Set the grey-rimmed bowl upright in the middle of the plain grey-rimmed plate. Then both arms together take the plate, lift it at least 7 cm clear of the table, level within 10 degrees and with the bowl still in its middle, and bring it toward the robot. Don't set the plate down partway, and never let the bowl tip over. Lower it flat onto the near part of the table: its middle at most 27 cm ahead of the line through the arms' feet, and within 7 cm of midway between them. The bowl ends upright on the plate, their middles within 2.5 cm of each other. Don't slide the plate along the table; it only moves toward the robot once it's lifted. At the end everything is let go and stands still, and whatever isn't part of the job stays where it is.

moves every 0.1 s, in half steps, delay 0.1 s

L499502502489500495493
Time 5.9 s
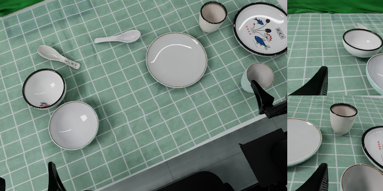C573 R574635307468536587591488539100 L439635252473527592596497528100

L499502502479498489493
L499504508461498479484
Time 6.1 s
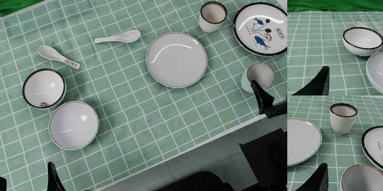C573 R574635307468536587591488539100 L439635252474533591596497528094

L499504513452496471487
L499508522443496465481
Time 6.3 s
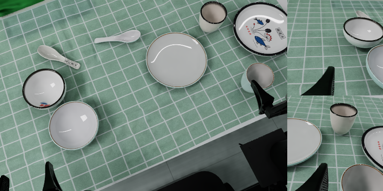C573 R574635307468536587591488539100 L439636252475543587595495529084

L500512526442496462486
L499518532442496458480
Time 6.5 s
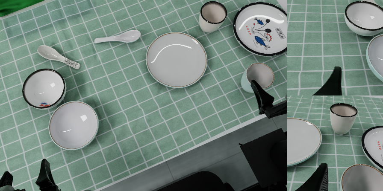C573 R574635307468536587591488539100 L439636254479559578594492532071

L501520538443498456485
L502526542444500452480
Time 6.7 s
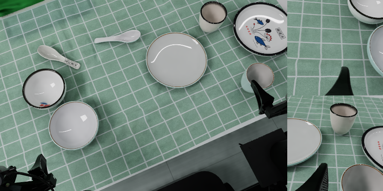C573 R574635307468536587591488539100 L438638257487577563592485537054

L501530544446500453486
L500538546449500452490
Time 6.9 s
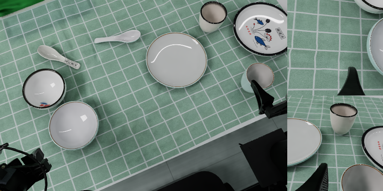C573 R574635307468536587591488539100 L437640261498587550589479540041

L498540545451500451500
L499536539462500457500
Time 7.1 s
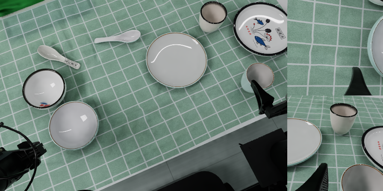C573 R574635307468536587591488539100 L437643264507592539587475543038

L501530529470500463500
L504516517483500478500
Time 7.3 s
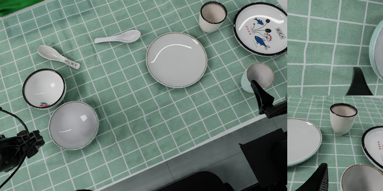C573 R574635307468536587591488539100 L436647268519594527582469548037

L505506509492502488500
L507500503498502495500
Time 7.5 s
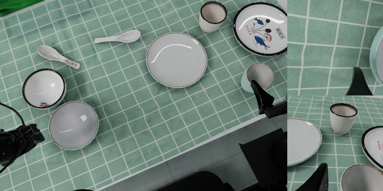C573 R574635307468536587591488539100 L435648269523594524581468549037

L506498502
L506498502
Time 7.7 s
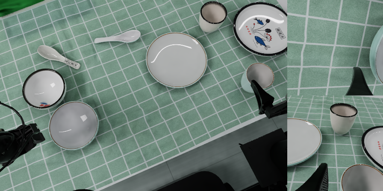C573 R574635307468536587591488539100 L436648269523594524581468549037

L506498502
L504498502
hold
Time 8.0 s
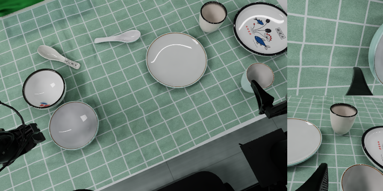C573 R574635307468536587591488539100 L436648269524594524581467549037

hold
hold
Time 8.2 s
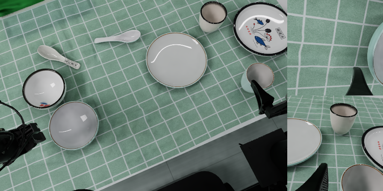C573 R574635307468536587591488539100 L436648269524594524581467548037

hold
L514524508
L523542512
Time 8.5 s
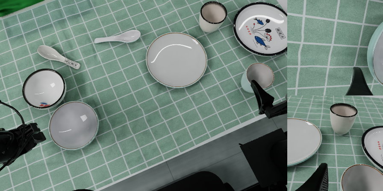C573 R574635307468536587591488539100 L436648269524594524581467548037

L525546513
L518544514
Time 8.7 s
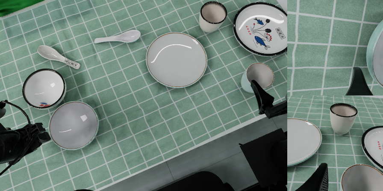C573 R574635307468536587591488539100 L439652270526594523581466548037

L512540512
L509536510
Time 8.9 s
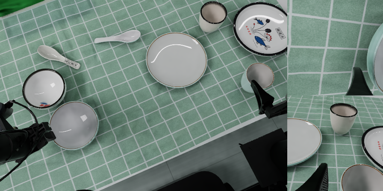C573 R574635307468536587591488539100 L440655271526594523581466548037

L508532508
L506526507
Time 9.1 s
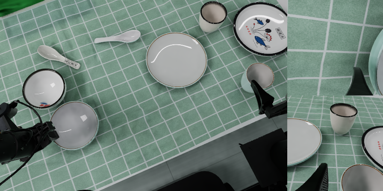C573 R574635307468536587591488539100 L441658272526594523581466548037

L507524505
L505522504
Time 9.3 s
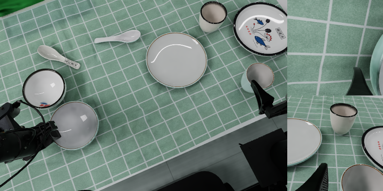C573 R574635307468536587591488539100 L442659272526594523581466548037

L505522504
L505522504
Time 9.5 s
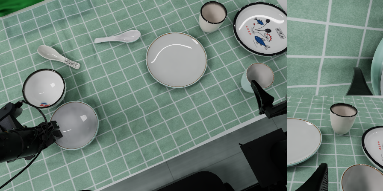C573 R574635307468536587591488539100 L442661273526594523581466548037

L504518502
L502512501499500502464
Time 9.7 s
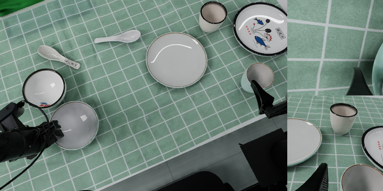C573 R574635307468536587591488539100 L442662273526594523581466548037

L501508498499500502464
L501506498501500503480
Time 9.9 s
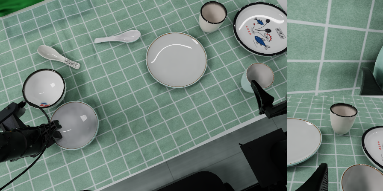C573 R574635307468536587591488539100 L443662273526594523581466549010

L501504498501500503491
L501504498501500503491
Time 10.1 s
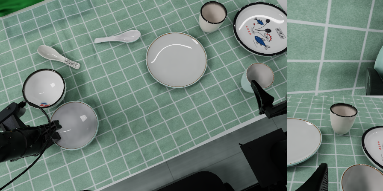C573 R574635307468536587591488539100 L443662273526594523581466548010

L501504498501500503491
L501504498
L498504499
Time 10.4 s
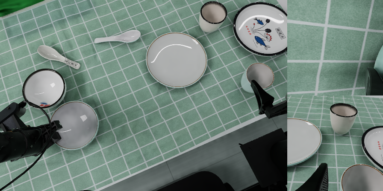C573 R574635307468536587591488539100 L443662273525594523581466548010

L499504497
L499504497
L499504497
L499504497
L498504499
L499504497
R499498502490502498493 L504476495
R499494502482502497493 L508450492
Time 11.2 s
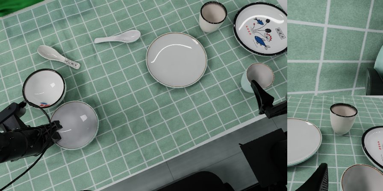C573 R574635307468537587591488539098 L443662273525594523581466548010

R494488508466504494484 L544436519
R490484513456504492487 L578428547501504498491
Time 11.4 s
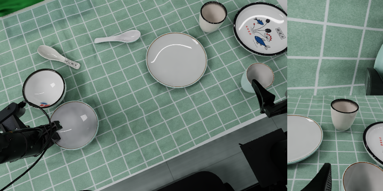C573 R574635307470545584592490539087 L444659273524594523582468548010

R480486522447504492481 L606446576501504498491
R473490528441502494486 L619466593501504498491
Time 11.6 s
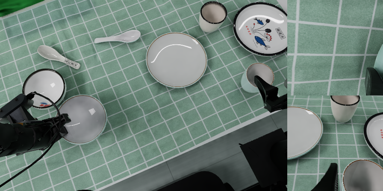C573 R573633309472558577592493539074 L453654279525594523583467545010

R464498539438500497480 L623484599498504499491
R457504545439498500485 L623490603500504500491
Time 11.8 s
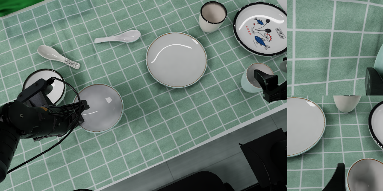C573 R571633311474568568592497538064 L462654285526594521584468544010

R450514555438496502479 L622488607504502500491
R450522561439496504485 L623488609504502500491
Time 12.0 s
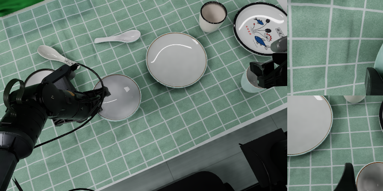C573 R566634316473582551592506538046 L475655295526595518585469542010

R447536568440496509480 L622486611504502500491
R445544572440496513486 L623486609504504500491
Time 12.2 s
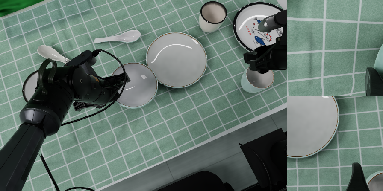C573 R562636322471589536592514537032 L486655304526595519586468541010

R445556572442496519492 L620486602502504501491
R448560571447496521500 L617484598502504501491
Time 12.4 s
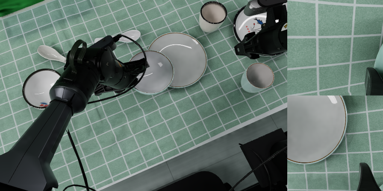C573 R557642329468593519591525534025 L497656313526595519587468539010

R458554556459496519500 L594482580
R468546543467496516500 L572480561502502501491
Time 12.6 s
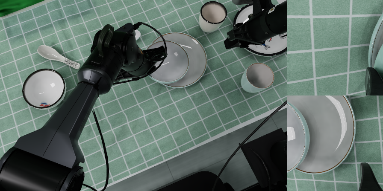C573 R553647335463593507589534530024 L506657321526595518587469537010

R482524523480496511500 L535478535
R492508508491498507500 L510476517
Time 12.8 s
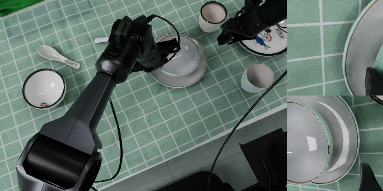C573 R552650337460592502588538529024 L510658323526595518588469537010

L498474510
L496474509
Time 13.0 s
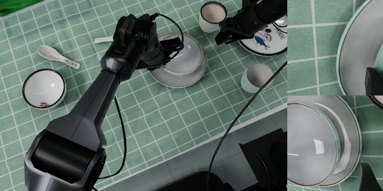C573 R551651338459591500588539528024 L511658324526595517588470537010

L496474509
L497478507
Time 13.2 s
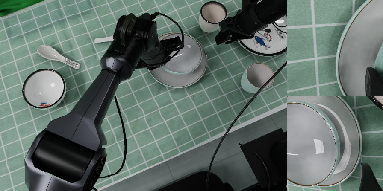C573 R551651338459591500587540528024 L511657324526595517588470537010

L496482505
L497486503
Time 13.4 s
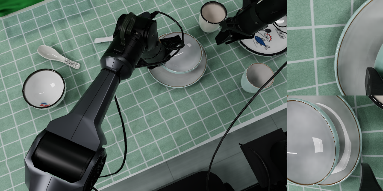C573 R551651338458591499587540528024 L511657325526595518588470537010

L497488503
L497492503
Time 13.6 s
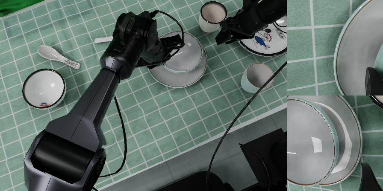C573 R551651338458591499587540528024 L511656325526595518588469537010

L499496502
hold
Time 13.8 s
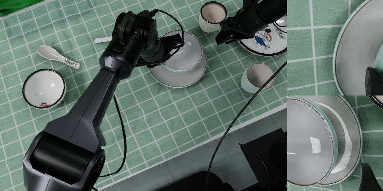C573 R551651338458591499587540528024 L511655325526595519588469537010

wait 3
L502508501502500496491
L502516501502500494491
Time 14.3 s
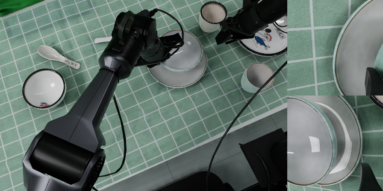C573 R551651338458591499587540528024 L511655325526595519588469537010

L504520502503500493491
L506516502503500493491
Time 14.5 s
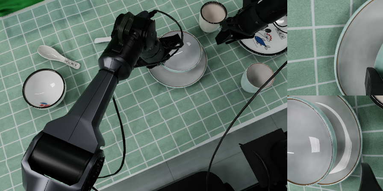C573 R551651338458591499587540528024 L511657325527595519587468537010

L506516502504502495491
L506516502
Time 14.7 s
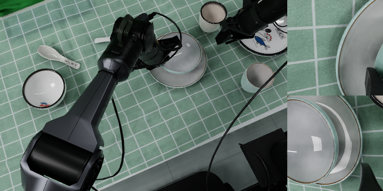C573 R551651338458591499587540528024 L511658325528594519587467538010

L506518502
L506518502
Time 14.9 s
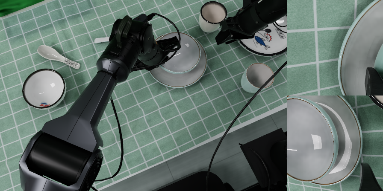C573 R551651338458591499587540528024 L510659325528594520587467537010

L507514503502500496515
L507510503502500496515
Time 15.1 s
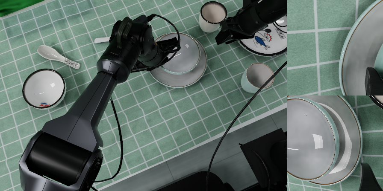C573 R551651338458591499587540528024 L510659325528594520587466537011

L506510501501500498511
L503512497
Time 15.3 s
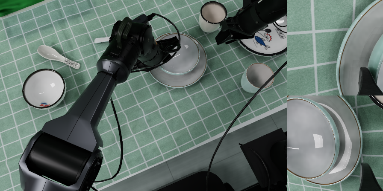C573 R551651338458591499587540528024 L511659326529593522586465537024

L503514497
L502516496
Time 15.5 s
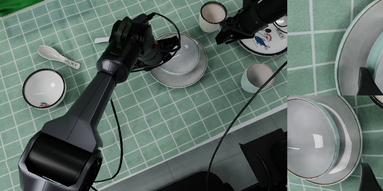C573 R551651338458591499587540528024 L511658326529593522586465537024

L502516496
L502514496
L502512496
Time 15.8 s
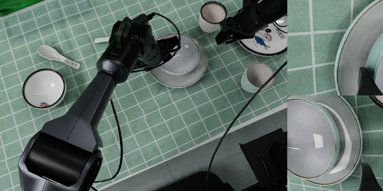C573 R551651338458591499587540528024 L511659326529593522586464537024

L502512496
L502510496
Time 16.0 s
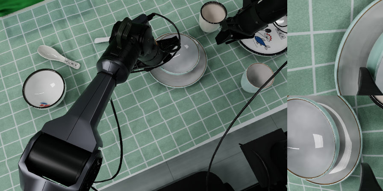C573 R551651338458591499587540528024 L511659326529593522586464537024

L502508496
L501504498
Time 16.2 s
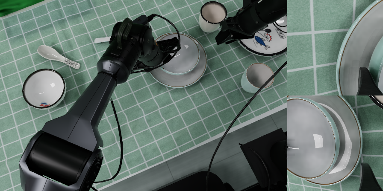C573 R551651338458591499587540528024 L511660325529593521586465537024

hold
hold
